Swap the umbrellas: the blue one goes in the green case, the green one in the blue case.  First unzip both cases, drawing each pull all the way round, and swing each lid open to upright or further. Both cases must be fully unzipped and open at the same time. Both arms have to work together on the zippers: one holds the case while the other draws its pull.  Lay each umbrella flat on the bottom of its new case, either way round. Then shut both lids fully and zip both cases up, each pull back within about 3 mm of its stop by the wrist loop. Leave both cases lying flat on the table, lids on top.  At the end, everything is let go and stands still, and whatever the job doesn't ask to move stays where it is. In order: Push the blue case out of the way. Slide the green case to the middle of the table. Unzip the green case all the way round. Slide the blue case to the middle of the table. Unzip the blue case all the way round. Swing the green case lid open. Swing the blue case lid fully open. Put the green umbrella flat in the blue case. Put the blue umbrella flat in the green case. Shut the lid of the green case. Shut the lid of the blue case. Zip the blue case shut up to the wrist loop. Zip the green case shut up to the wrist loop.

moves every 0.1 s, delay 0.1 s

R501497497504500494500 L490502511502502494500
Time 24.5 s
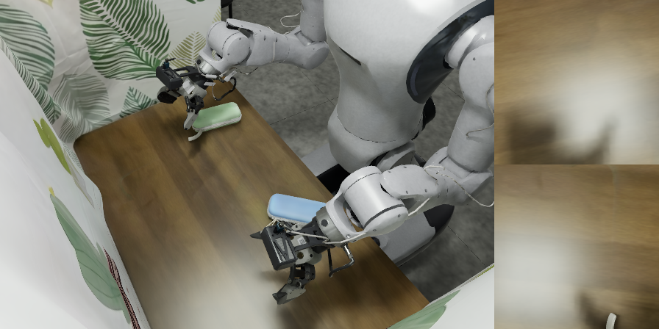C556 R445671404435558451439500580121e545665474 L503667299424559472466501594121e613661350

R503494494509501489500 L480504522503504488500
R499488492506500493500 L479498518502503492500
R499488491506500492500 L479498518502503492500
R501491492509501488500 L477502523504504487500
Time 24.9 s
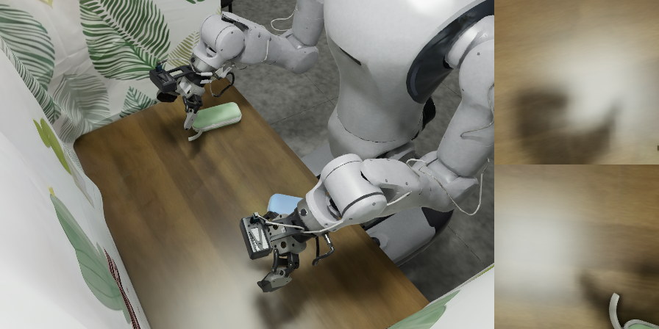C556 R446670403444572458440500580121e533664472 L498669306432570477470502595121e604661346

R499488491505500493500e414459560 L479498519503503491500
R494494506513500494500e405428565 L478497518502503492500e483482443
R495493503514500491500 L477502523503504488500e487449383
R488490507512500496500 L484501511498505489500
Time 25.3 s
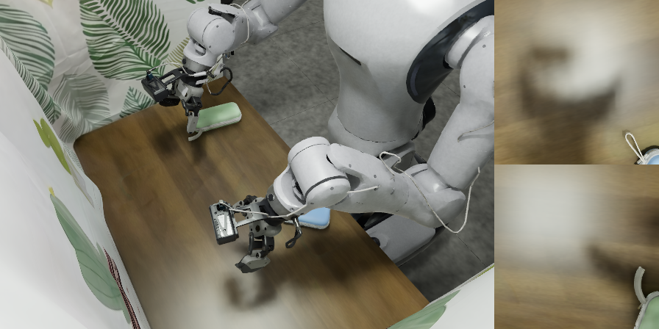C556 R450668398459584464441505580121e504647486 L489669317443581487474497597121e592656333

R491488502509501495500e458444502 L485501505496504489500
R499490496510501490500 L478503522503504487500
R492487499508501495500 L482499512500503490500e465459474
R493487497507501494500 L482498510500502491500
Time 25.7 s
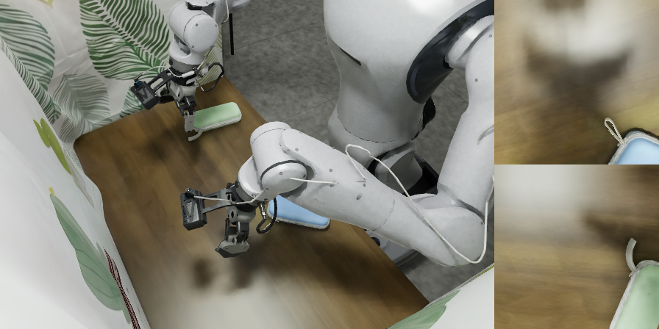C556 R450665397470593477441501581121e485624487 L482671324457590492480500598121e580637309

R499492496508501491500 L482501516502503490500
R496489496507501493500 L481499516501503491500
R497492497504500497500 L489498507500501495500e479477498
R497494497503500497500 L491499506500501496500
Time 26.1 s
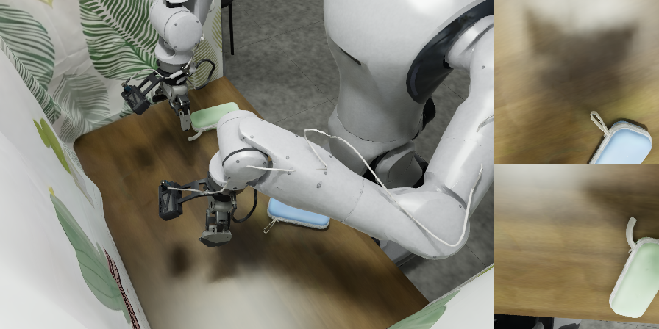C556 R450663396481597486442500581121e478610481 L476672331469595495484500599121e567626307

R501496497504500495500e494479489 L491500506501501495500
R499495497504501497500 L491500509501502495500
R497495497503501498500 L492500506501502496500e485481502
R500497498502500497500 L494500505501501497500e488481500
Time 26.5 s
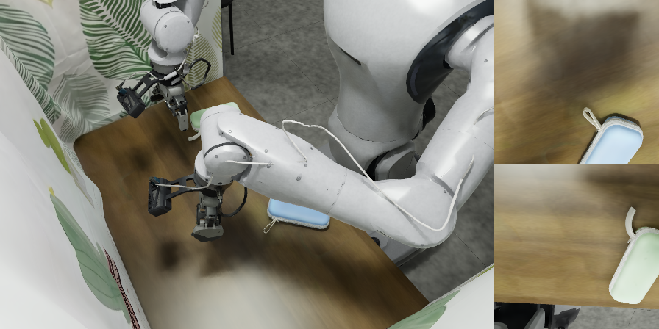C556 R450661395487599491443500582121e476604477 L473672334475597498486499599121e561621309

R500497499502500498500 L494498501499500498500
R500497498502500498500e498485494 L495499504500500497500
R500497498502500498500e498484493 L495500505500501497500
R498497499502500499500 L495500504500501498500e490483501
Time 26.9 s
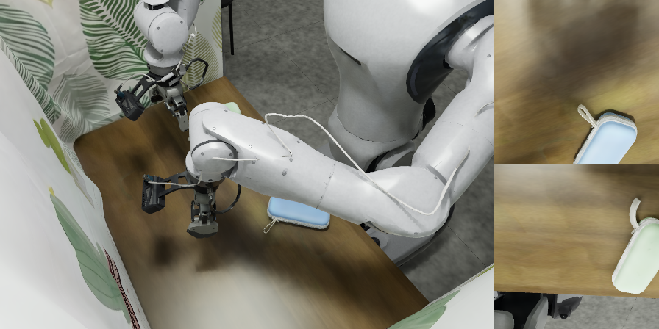C556 R451661395491599494443500582121e475599475 L471672335479598498487499599121e557616310

R498498499 L497499503e493481498
L498498496
Re500492499 L499499497
Re500492499
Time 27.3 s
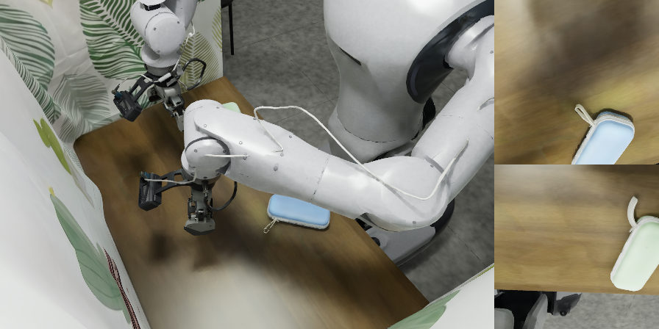C556 R450660394492600495443500582121e474597473 L470672337481598499488499599121e555612310

R498498500
hold
hold
Re500483499
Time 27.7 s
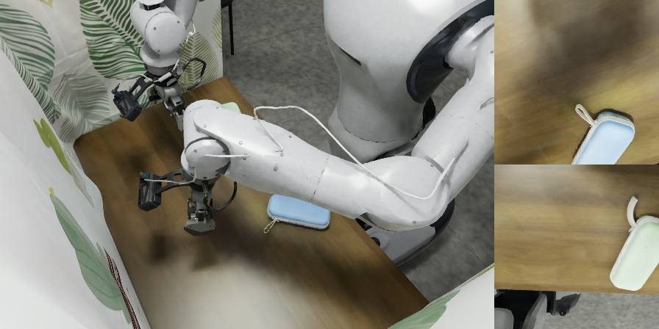C556 R450660394492600495443499582121e474595473 L469672337481598499488499599121e555612310

Re501469497
R496498502e502463495
R498498502e504461493
R495497501e506458491
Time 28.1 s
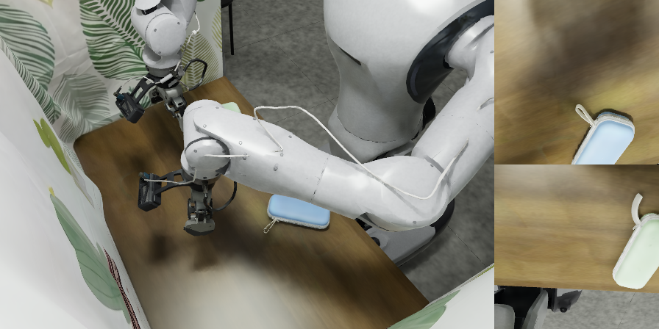C556 R452661394494600496442500581121e475585472 L469672336481598498488499599121e554612310

R492496501e509455488
R492497503e511454486
R492497504e513454484
R494497503e516453480
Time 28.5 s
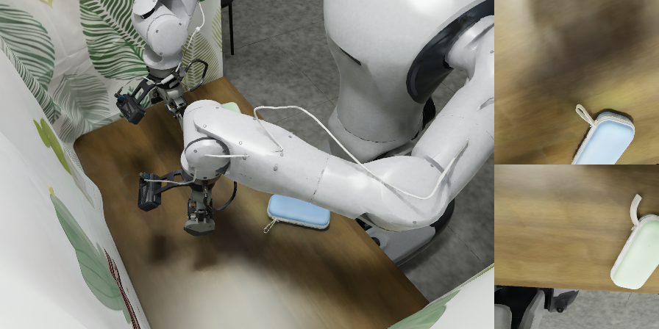C556 R452661394493600496441499580121e477574468 L469672336481598498488499599121e554612310

R494498503e519452476
R492497504500503501500e521454473
R492497504500503501500e522459472
R491496503499503502500e524463472
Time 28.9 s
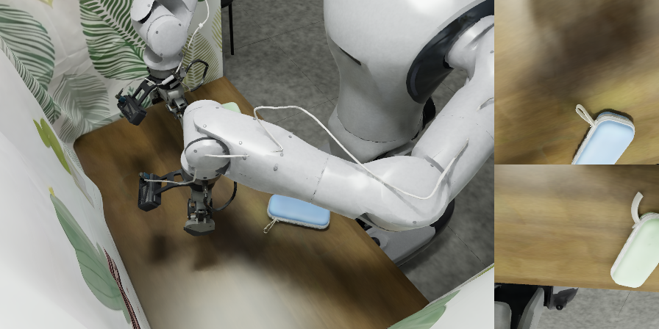C556 R452661394494600496440499580121e482562461 L469672336481598498488499599121e554612310

R493496502499503502500e525465470
R493496502499503501500e525470470
R493496502499503501500
R492496501498503502500
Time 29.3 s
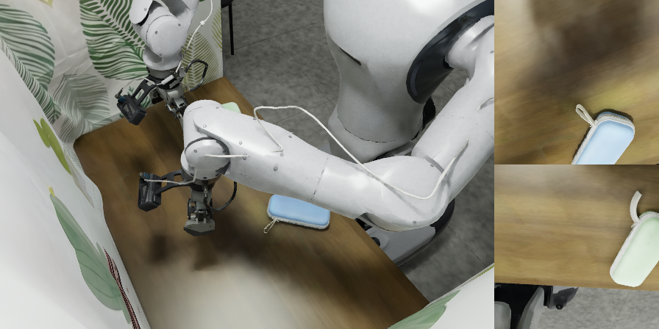C556 R451661394494600497441499581121e487553453 L469672336481598498488499599121e554612310

R497497499498502501500
hold
hold
hold
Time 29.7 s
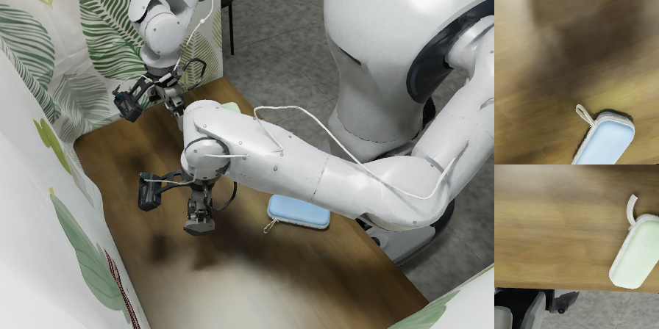C556 R450660395492600496442499582121e489551451 L469672336481598498488499599121e554612310

hold
hold
hold
hold
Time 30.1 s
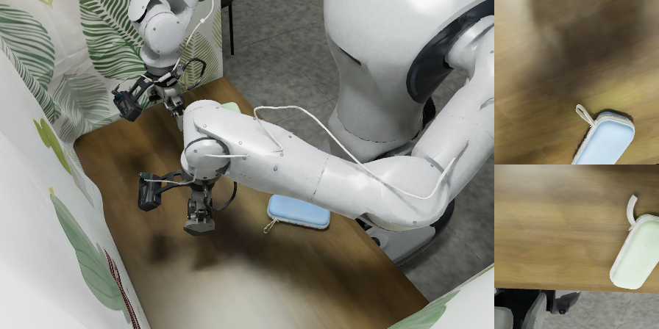C556 R450660394492600496443499582121e490551451 L469672336481598498488499599121e554611310

hold
R503510511501501498500 L507497500502500491500
R507519522502502496500 L513494500503500483500
R506515518502502496500 L506493500501501490500
R507516518502502497500 L506493496499501490500
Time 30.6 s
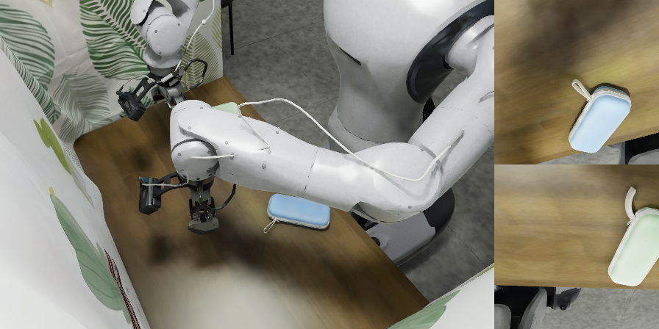C556 R451664399495600497444499583121e489551452 L473671337494600502487498599121e550606313

R508520524502502496500 L513494499502501483500e479455518
R507516520502502496500 L506492494499500490500
R506516518502502497500 L505491490497500490500
R508520523502502496500 L513493498502501483500
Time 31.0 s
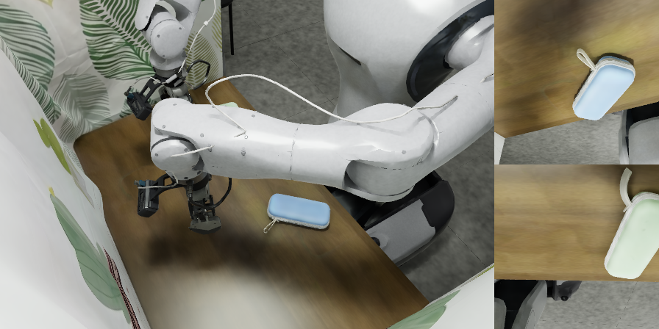C556 R454670406499600500446500584121e487553455 L477668337513599505487497599121e544593318

R507516519502502496500 L505493492498500490500
R505513515501502497500 L511503494495502499500e501477502
R506514516501501497500 L521514505497505503500
R507517521502502497500 L531518514500506502500
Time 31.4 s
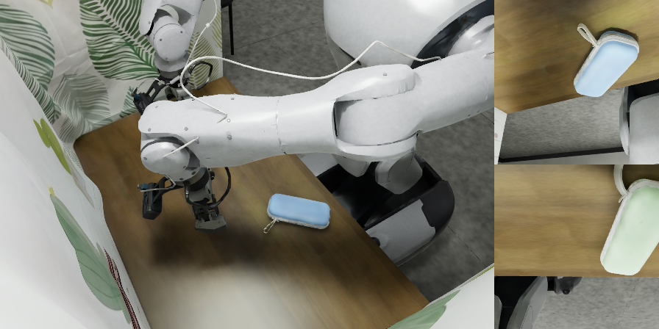C556 R456676413503600501448501585121e485555457 L481669337522598504489498599121e541583325

R507517520502502497500 L530518515501505503500
R507518520503502496500 L529518515501506503500
R507518520503502496500 L529518515500506502500
R507517520502502497500 L528518516500506503500
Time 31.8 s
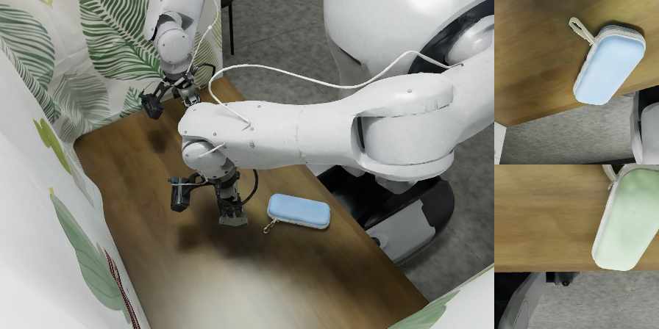C556 R459683422509600505451500587121e483559460 L494678344517599503497498600121e547579315

R507517520502502497500 L529518515501506503500
R508517520502502496500 L530518515501505503500
R507517520502502496500 L529519515500505503500
R506517521502502497500 L531521516500506502500
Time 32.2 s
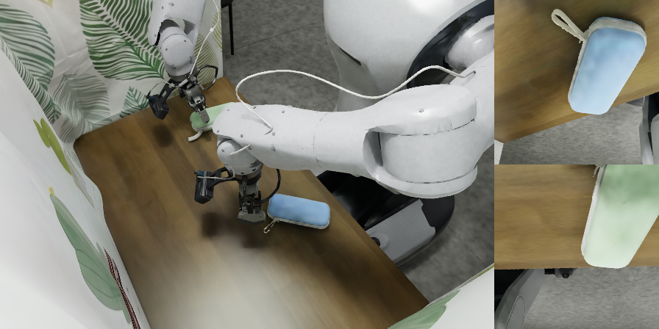C556 R462689429513599506453500588121e482562461 L503684348511599502503498600121e551580310

R506517520502502497500 L531521516501506502500
R507517520502502497500 L531520516501505502500
R506517520502502497500 L531520516501505502500
R506516519502502497500 L529519516501505502500e506517492
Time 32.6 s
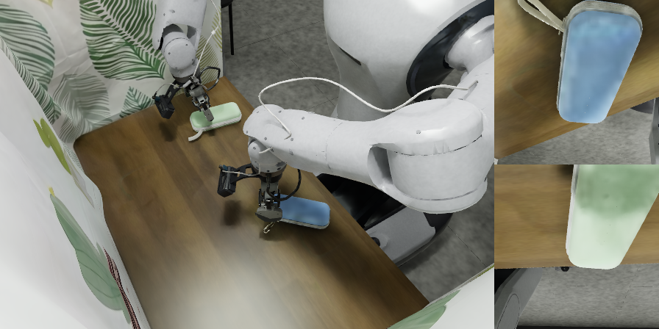C556 R465695436517598508455500589121e480565463 L514692354506600501510498599121e553583307

R504511513 L520513510500503501500e504514494
R503508510501501498500 L516510510501503501500
R503508509 L514509510501503502500
R503508511501501498500 L516510509
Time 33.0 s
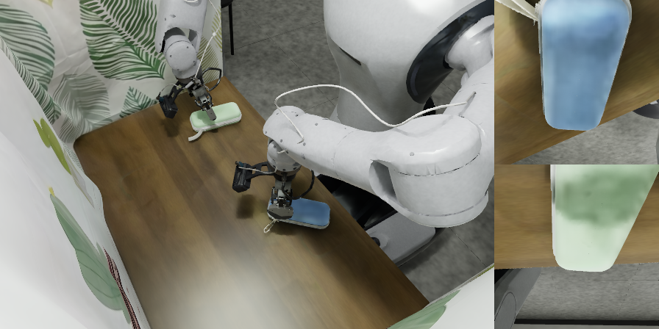C556 R466699441520598509457500590121e479568464 L521697358503600501515499599121e555587305

R502507509 L513508507500502500500
R501506507 L510506506
R502505506501500499500 L509505506501502500500
R501504505 L508505505
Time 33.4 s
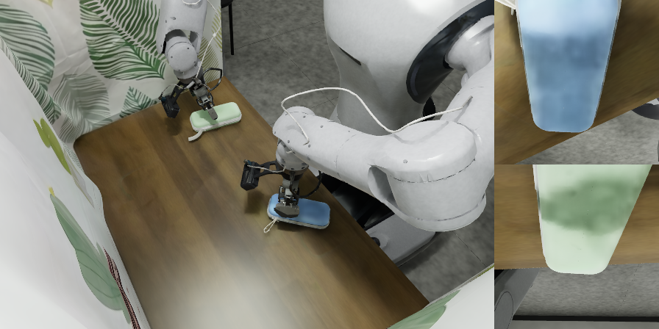C556 R467702444522597510457500590121e478570465 L526700360502600501517499599121e555590305

R501504505 L508505504500502500500
R502504505501501499500 L507505504
R501504505 L507504505501501501500
R501503504 L506503504
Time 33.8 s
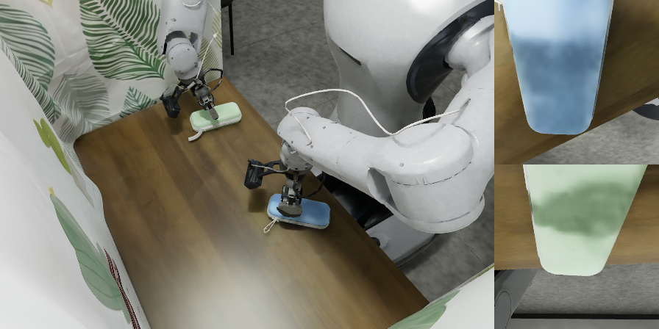C556 R468703446522597511458500591121e478571465 L528702361500600501518499598121e555590305

R501502503 L505502502e496496503
R500501502 L502502501e495495504
R500501501
L501500502
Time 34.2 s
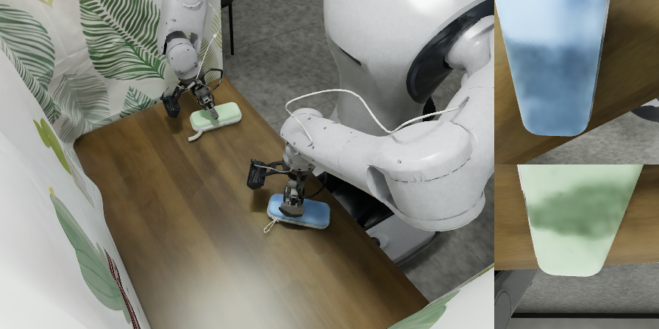C556 R468703446523597511458500591121e477572465 L529702361500600501518499598121e555590305

L501500502
L501500502
L501500502
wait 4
R490506494500505499500 L491506492500504500500
R480511489501511499500 L483511483499507499500
R484508492501507501500 L486508483498504500500
R496514497500501501487 L495513493499501501488
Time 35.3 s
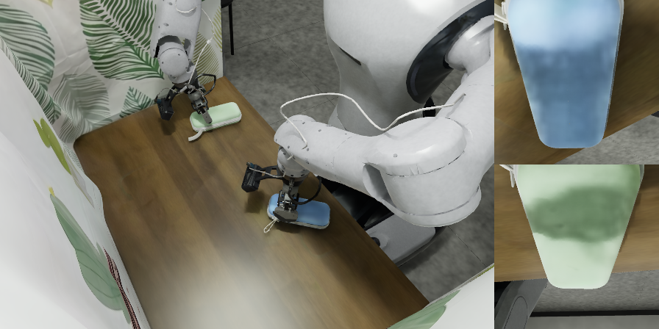C556 R463705444524597509466499594121e476576464 L525705358501600502525498597121e553590306

R500520499500500500487 L500519498500500500488
R501520500500500499492 L502521500500499499492
R501516499 L501517500
R501513499 L501514500
